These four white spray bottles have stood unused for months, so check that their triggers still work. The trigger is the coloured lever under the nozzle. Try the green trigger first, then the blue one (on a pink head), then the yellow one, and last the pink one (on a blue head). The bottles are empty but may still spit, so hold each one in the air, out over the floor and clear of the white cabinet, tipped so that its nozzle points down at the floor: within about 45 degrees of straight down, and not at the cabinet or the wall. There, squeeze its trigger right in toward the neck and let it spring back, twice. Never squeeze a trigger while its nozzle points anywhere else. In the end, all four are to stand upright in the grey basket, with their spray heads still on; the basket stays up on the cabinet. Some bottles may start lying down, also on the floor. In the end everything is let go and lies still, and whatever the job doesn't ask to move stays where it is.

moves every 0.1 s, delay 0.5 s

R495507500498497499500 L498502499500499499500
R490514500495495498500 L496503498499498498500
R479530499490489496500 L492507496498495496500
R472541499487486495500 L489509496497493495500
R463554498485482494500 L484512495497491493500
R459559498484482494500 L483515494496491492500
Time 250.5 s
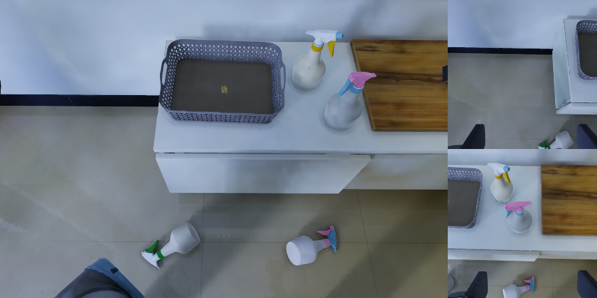C562 R589587326499588548600499503087 L408588324500587550600499502087

R456562498484481494500 L482516493496490492500
R456562498484482494500 L482516493496490492500
R457561497486482495500 L482516493497490492500
R457561496487483495500 L482515492497490491500
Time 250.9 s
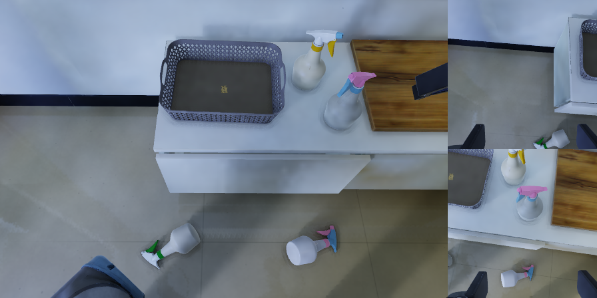C562 R581598326498593537598496517087 L405590322501588548600494508087

R457561495488483495500 L482515492497490491500
R456561495488483494500 L482515492497490491500
R457561494490483494500 L482516493497490491500
R457561493491483494500 L482516493497490491500
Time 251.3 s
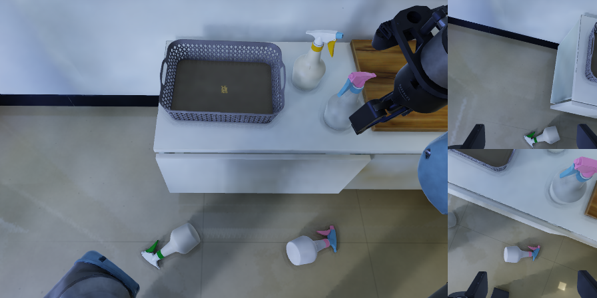C562 R566620326499599517591494540087 L399595320504590544597485520087

R457560492492483495500 L482516493497490491500
R457560492492483495500 L482515492498490491500
R457560491493482496495 L483515492498489490492
R458559491494482496495 L482515492499489489492
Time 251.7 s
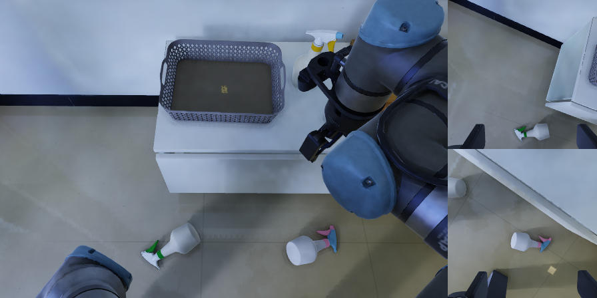C562 R550642324504600502580496559087 L392601317509591541591476533087

R458558490495482497493 L483515493499489489489
R458559490496482497500 L482515493499489489500
R458559489497482498500 L483515493499489490493
R457559489497482498500 L482516492499489489500
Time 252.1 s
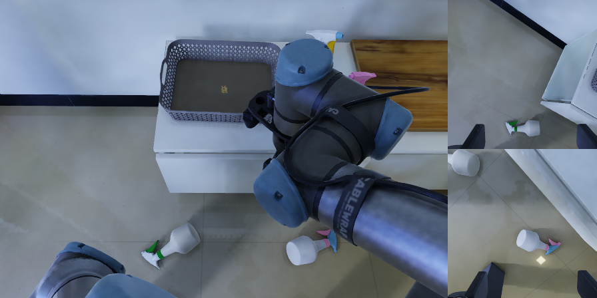C562 R535664322511599493566498576087 L386606315514591539583468545087

R458558489497482499495 L482515492499489489492
R457557489498482500495 L482515492499489489500
R457557489499482501493 L482515492500489489492
R456557488500482501500 L482515491500489489500
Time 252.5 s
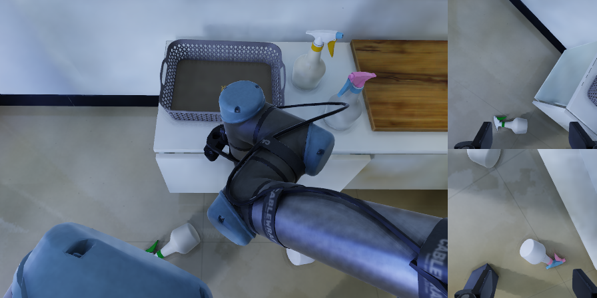C562 R517688318517598490544501590080 L378612312521589540569457558075

R457558488500482502495 L482515491500489489493
R457558488500482502500 L483515491500490490500
R457558488501482503495 L483515491501490490492
R456557488501481504500 L482514491501489489495
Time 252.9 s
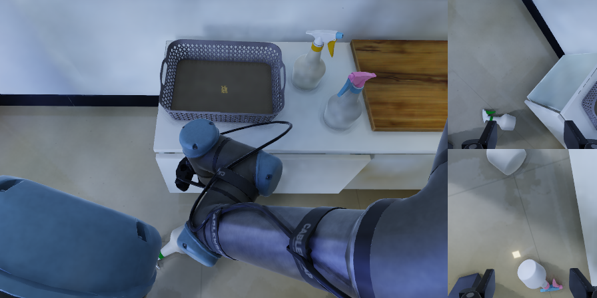C562 R504707315520598491526503597075 L373617309527586542556450566067

R456557487502481505495 L482514491501489489492
R456558487502480505500 L482514491501489489500
R456558487503480506500 L482515490501489489495
R457558487503478507500 L482515490502488489500
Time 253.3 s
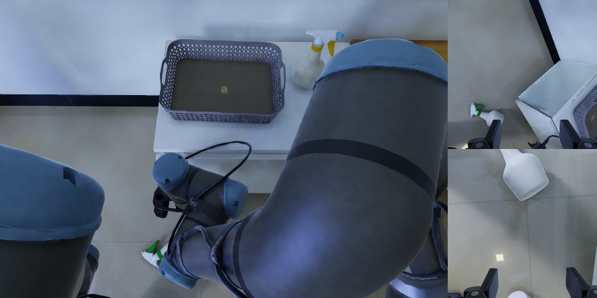C562 R488728311519598496503504600069 L366622306532583546540444572060

R461552488503479507500 L484513491502489490500
R465548488503480507500 L485512492502490491500
R474534492502485505500 L489508494501493493500
R481525494502488504500 L492507495501495495500
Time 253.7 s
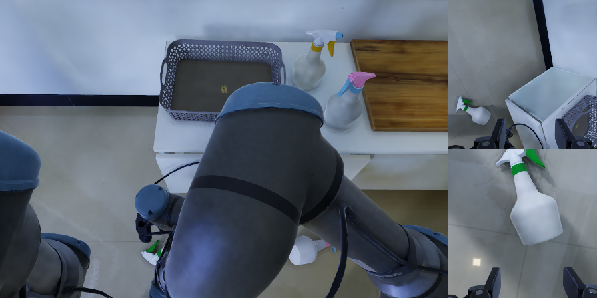C562 R472749306513599502479500598065 L360628303536577552522439576051

R491511497501494501500 L497503498501498497500
R497506498 L498501499
hold
hold
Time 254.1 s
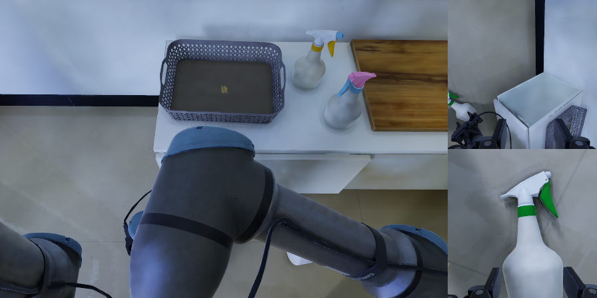C562 R458767302503600508455494589065 L354632299538572559504435576050

hold
hold
R500507500
R501514501
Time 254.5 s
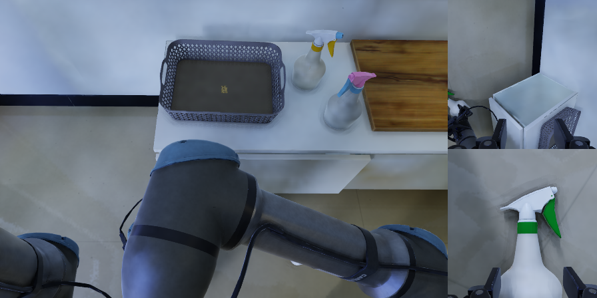C562 R455772301500600509448492585065 L353633299539570560499435576050

R501526501501500500500
R502532502
R501535503
R500533503
R500524503500499500460
R501517502500499500460
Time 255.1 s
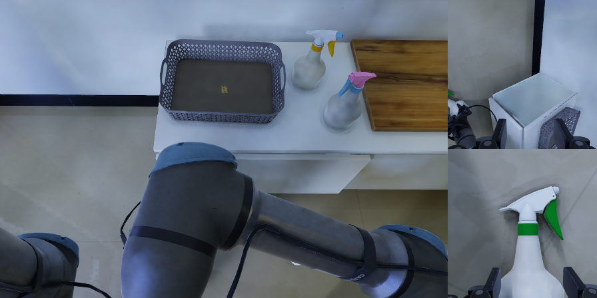C562 R455776301500600510448492585065 L352633299539570560499435576050

R501507501500500500461
R501504501500500500476
R501501501500500500487
R501501501500500500487
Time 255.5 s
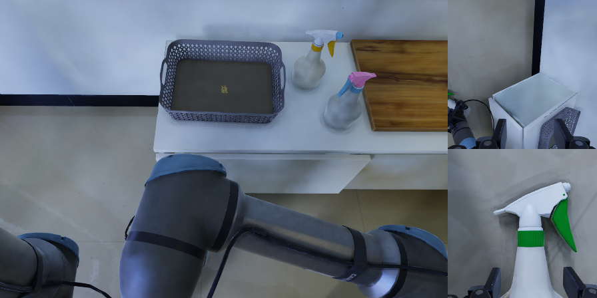C562 R455787302500599510448491585064 L352633299539570560499435576050

R501500500500501500487
hold
hold
hold
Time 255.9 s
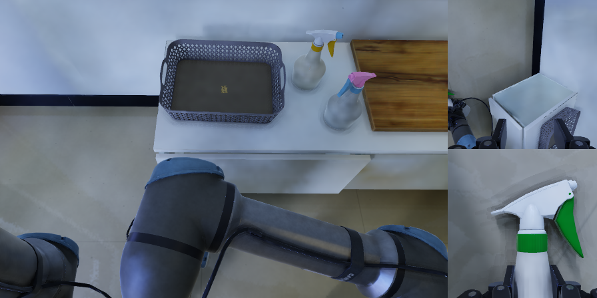C562 R455790303500599510447491585037 L352633299539570560499435576050

hold
R500498500 L503501501499500500500
R500495500 L506501501499501499500
R500485500 L516503503497503496500
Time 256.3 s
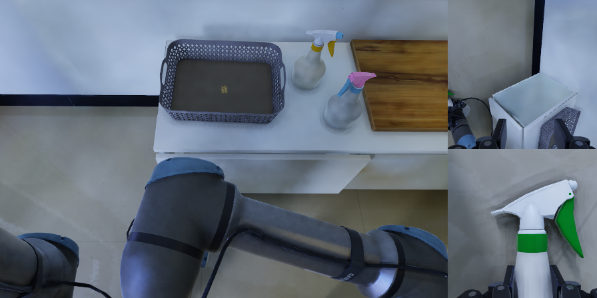C562 R455790303500599510448491585037 L352633299539570560499435576050

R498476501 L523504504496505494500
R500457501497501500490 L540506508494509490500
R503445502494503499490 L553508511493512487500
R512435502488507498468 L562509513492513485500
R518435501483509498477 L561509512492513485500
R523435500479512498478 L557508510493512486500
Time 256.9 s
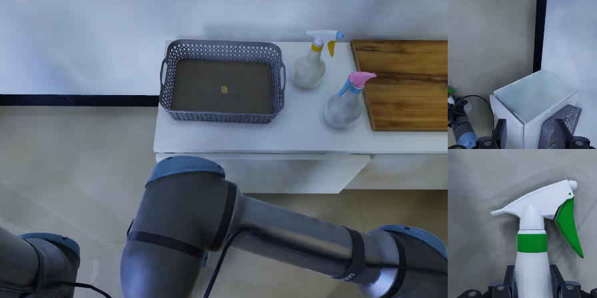C562 R456787303500599510448491585037 L355634299542570558499436577050

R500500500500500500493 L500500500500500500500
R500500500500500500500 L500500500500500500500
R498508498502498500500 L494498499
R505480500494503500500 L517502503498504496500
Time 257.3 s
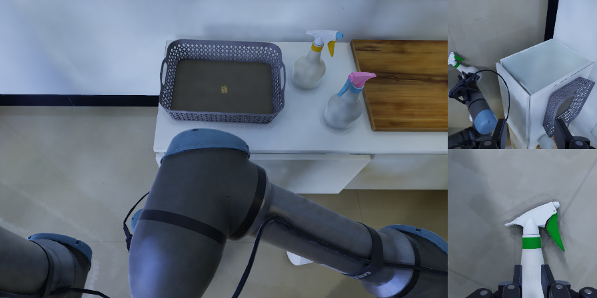C562 R460765303503600497454504589007 L376636303562566543501444583050

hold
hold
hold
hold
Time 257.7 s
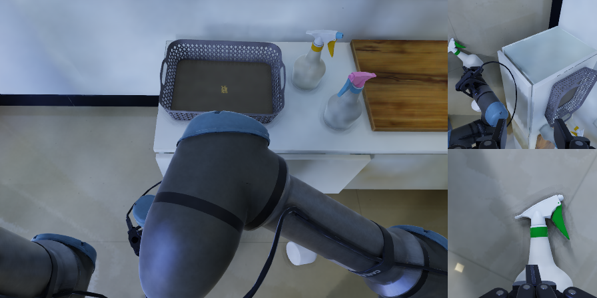C562 R462762303504600493456508589000 L379637304565564541502445584050

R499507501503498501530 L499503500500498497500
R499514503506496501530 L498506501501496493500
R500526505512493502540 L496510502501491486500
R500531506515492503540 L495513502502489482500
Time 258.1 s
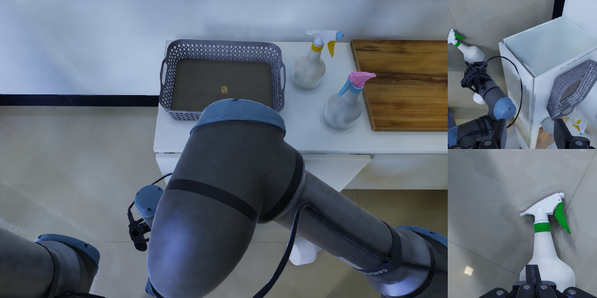C562 R462759303503599490457511590000 L382637304567563539502446584050

R500528504515492503538 L495512502501489483500
R501521504511494502526 L497510502501492487500
R501510502506497501514 L499505501501496493500
R501505501 L500502500501498497500
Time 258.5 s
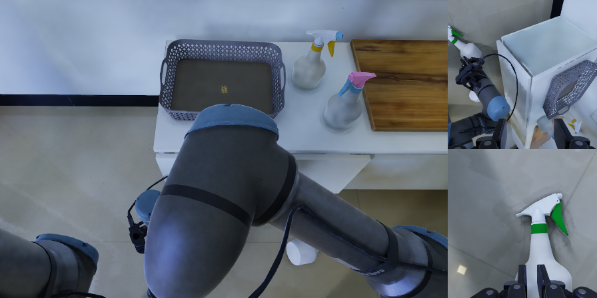C562 R462763304502600497453504588026 L381639304570558543494446584050

hold
hold
hold
hold
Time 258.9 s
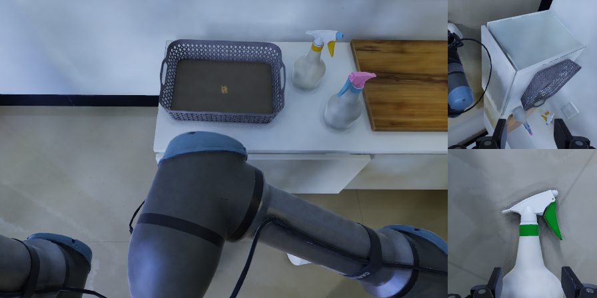C562 R462772305499599512446489584064 L380643305573545551475448581050

R500506501
R500513502499500500500
R500525504
R500531506498500499500
R500534506
R500532505
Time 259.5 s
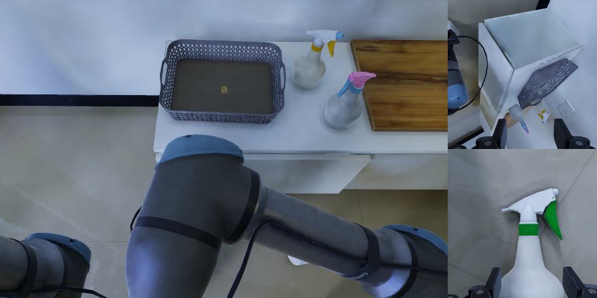C562 R462772305499599513446489584064 L380643305573544552475447581050

R501524503500500500460
R501517502500500500460
R501507501500500500462
R500503501500500500477
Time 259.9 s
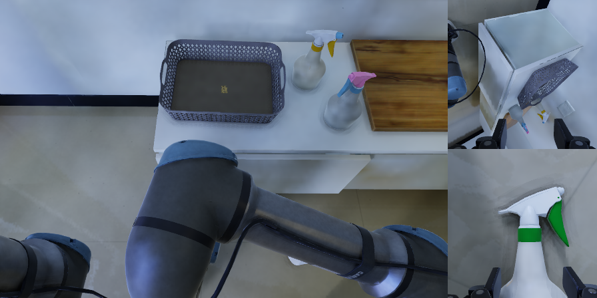C562 R462781307499599511446490584064 L380643305573544552475447581050

R500500501500500500488
R500500501500500500488
R501500501500500500488
R501500501
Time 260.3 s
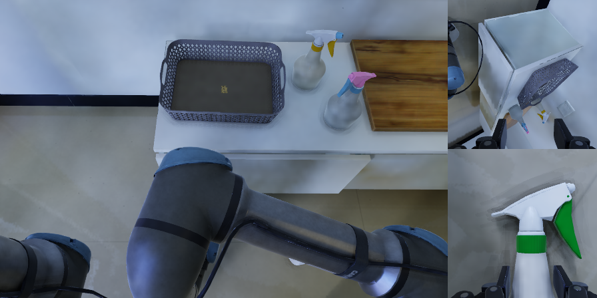C562 R462789307500599511446491584036 L380643305573544552475447581050

R501498500 L502501501500501499500
R500495500 L504501501
R500486500 L511502502499504497500
R498477500 L516502502499505496500
R501459500497502500490 L530504504498509493500
R503446500495503499490 L539505505497511491500
R509435500489507498490 L547506506497514489500
R514435498485509497490 L547506505497513489500
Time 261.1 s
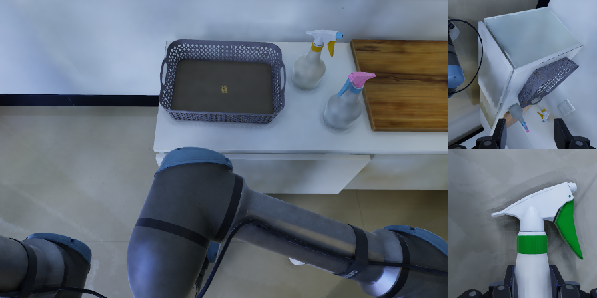C562 R462788308500599511446491584036 L381643305574544551475447581050

R519434497481512497490 L545505504497512489500
R520435496480512496490 L544505504497511490500
R520434496479513496490 L541505504497511490500
R519434496479514496490 L541505503497510490500
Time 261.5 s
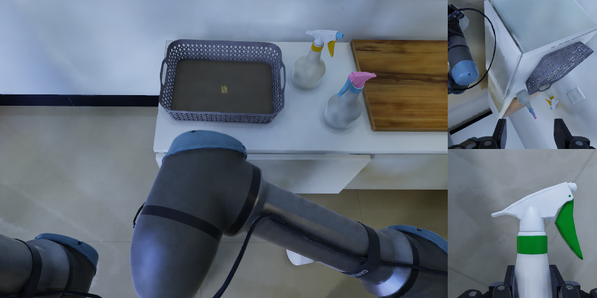C562 R463774307501600506448495585036 L392644307583538541480452585050

R519433497479514496490 L541505503496510490500
R519433497480514495490 L541504503496509491500
R519433497480514495490 L541505503496509491500
R519433497480515494490 L540504502496508491500
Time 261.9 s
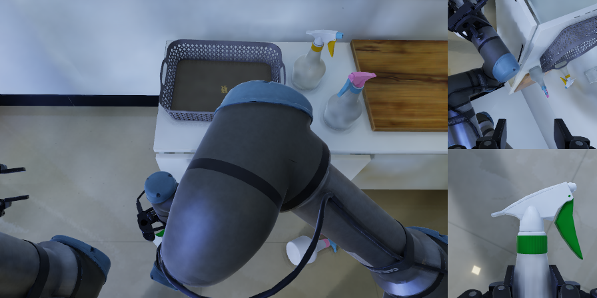C562 R470750306505598482461518590036 L408646308592527527487457589050

R519433498480515494490 L540504502496508491500
R519433499481515494490 L539504502495508492500
R519433499481515494490 L539505501495507492500
R520433499480515493490 L539505501494507492500
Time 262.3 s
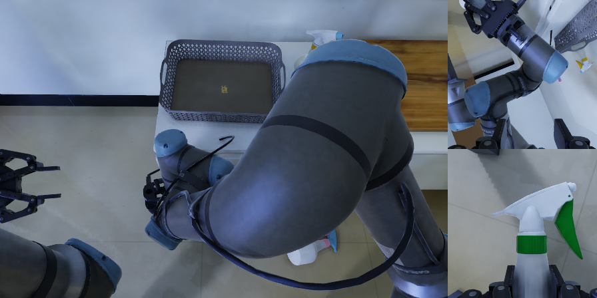C562 R478727304505590456479544587036 L423647309597517514493463593050

R519432499480515493490 L540504501494506493500
R519432500480515494490 L540504501494506493500
R519432500480515494490 L540504500494506494500
R519433500480515495490 L540505500494506494500
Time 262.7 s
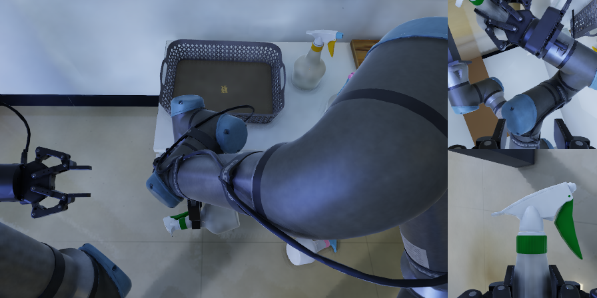C562 R485703303501575434499566575036 L437649310600507504499468595050

R519433500480516495490 L540505500493505495500
R518434500479516495490 L539505501493505495500
R516440501480515495490 L535505501493504496500
R514446501482513496490 L532504501494504497500
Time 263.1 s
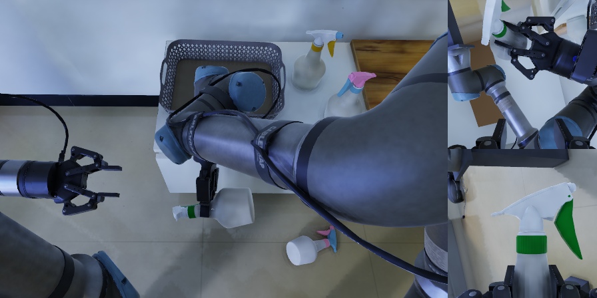C562 R493675303491553416520584551036 L453651310600497495504476597050

R511461501488509497490 L523503500495502498500
R508471500491507498490 L517502500496502498500
R503487500496503499490 L507502501
R501493500 L503501500
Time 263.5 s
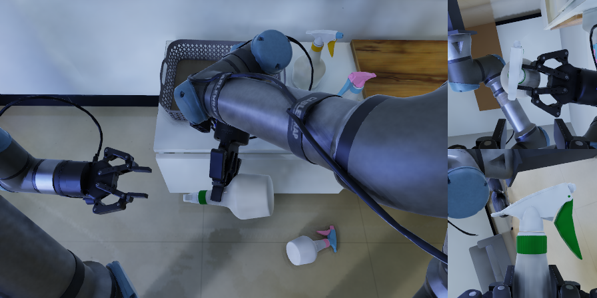C562 R499654303479534408533591526036 L465652310599491490508483598050

hold
hold
hold
L507500498
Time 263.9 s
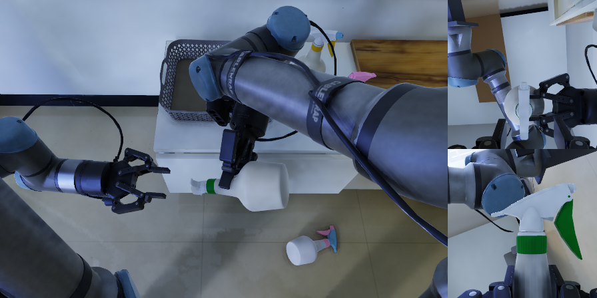C562 R503641303469520407538592507036 L473653310599488488511489599050

L514500496
L527499493
L534498492500501499500
L537496493
L534495495
L525496496500500500460
L518497497500500500460
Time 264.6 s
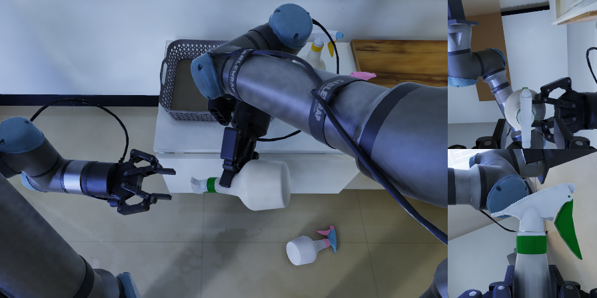C562 R503640303468519407538592506036 L478653309598487488511489599050

L509499499500500500460
L504500499500500500470
L500500500500500500485
L500500500500500500488
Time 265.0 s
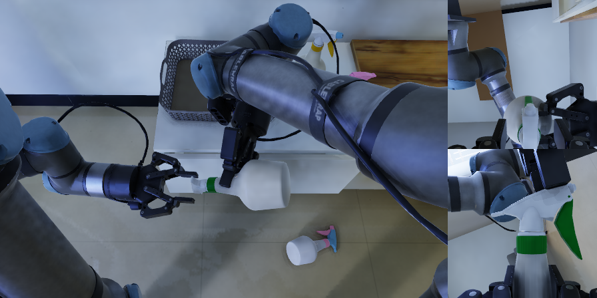C562 R503640303468519407538592506036 L489652307598487487512489599049

L500500500500500500488
L500500500500500500488
R500501500500500500540
R500501500500500500540
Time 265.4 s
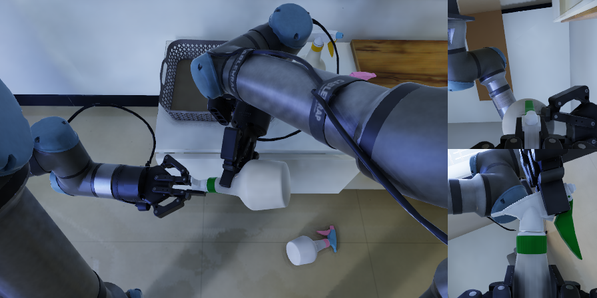C562 R503640303469519407538592506036 L493651307598487487512489599014

R501502499498497500540
R502504498497494500540
R503507497495489499528
R503509496494487499516
R502509496493487499500
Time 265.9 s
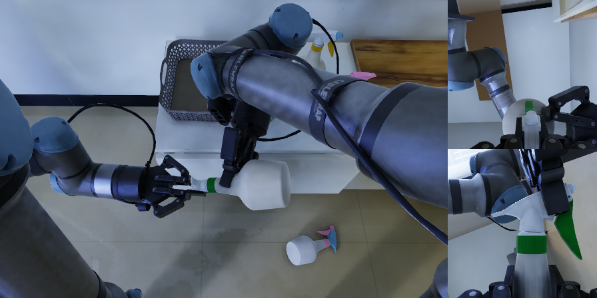C562 R503640303469519407538592506042 L493651307598487487512489599014

R500509497494490499500
R493508499497494499500
R486508501
R482508501
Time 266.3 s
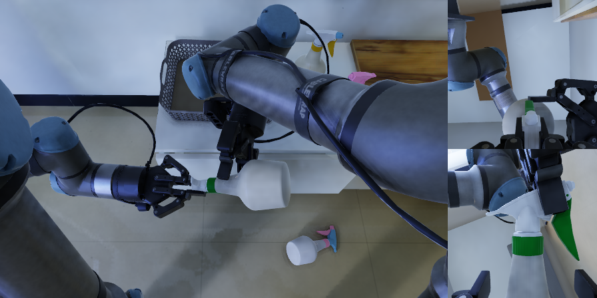C562 R504641302477516404538592506085 L492651307598487487512489599014

R482509502
R488507501500500500486
R492504501500500500486
R497501500500500500472
